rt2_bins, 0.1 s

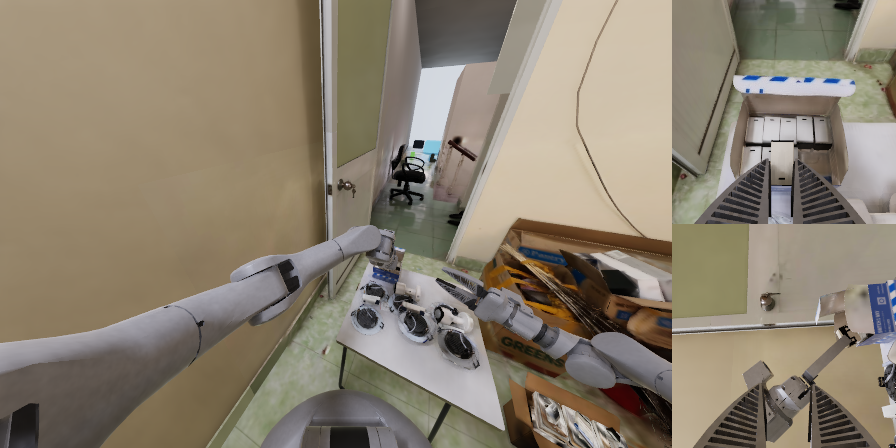R 502 -333 211, 70 71 11, 2 13 -99, 43. L 671 -184 115, 61 -27 -75, -40 -92 0, 20. Base. Camera 38 26 687, 86 1 -50, 1 -100 -1

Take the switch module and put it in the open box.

0 128 128 128 128 128 128 159 128 128 127 128 128 128 185 128 128 128
